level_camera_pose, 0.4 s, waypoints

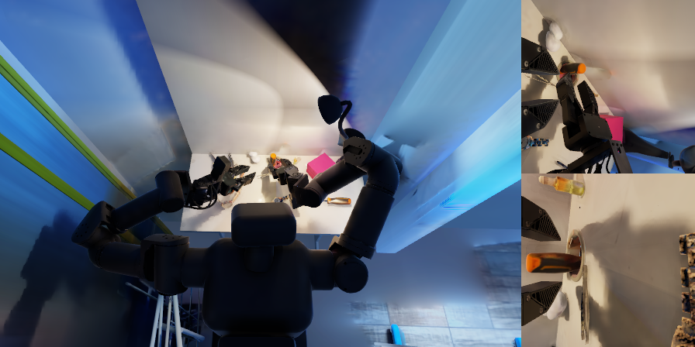R 67 1131 653, -28 61 74, -94 0 -35, 48. L -44 1008 543, 66 50 57, 65 0 -76, 29. Camera 1173, 0 88 47, 100 0 0
R517783413472561574406500465048 L489752386566550557565500424029

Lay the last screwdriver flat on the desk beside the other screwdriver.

R513784421471560574407500464041 L489752386566550556565500424029
